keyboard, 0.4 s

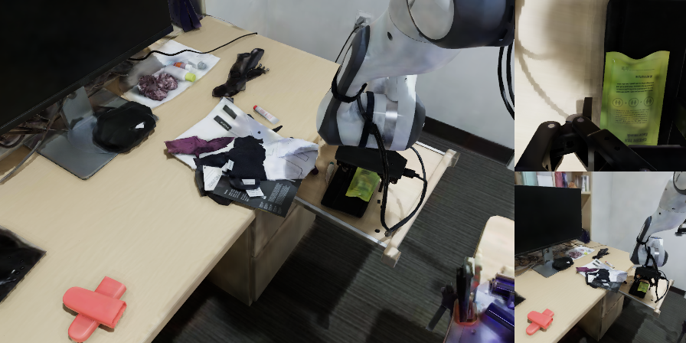R 250 816 691, 0 100 0, -90 0 43, 75. Camera 763, 0 75 67, 100 0 0

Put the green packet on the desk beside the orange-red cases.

> d1
